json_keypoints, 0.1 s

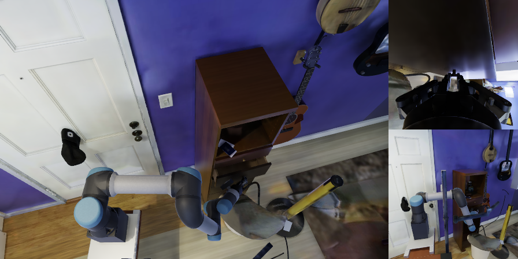R 768 285 -205, 54 71 -46, 52 15 84, 15. Camera 446 -258 1325, 1 51 -86, 100 -1 0
{"arm": {"points": [703.4, 199.9, -149.8, 759.1, 282.0, -219.5, 777.2, 287.1, -190.5]}}

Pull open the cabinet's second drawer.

{"arm": {"points": [709.0, 173.4, -148.9, 768.2, 256.7, -212.6, 779.0, 259.6, -195.5]}}
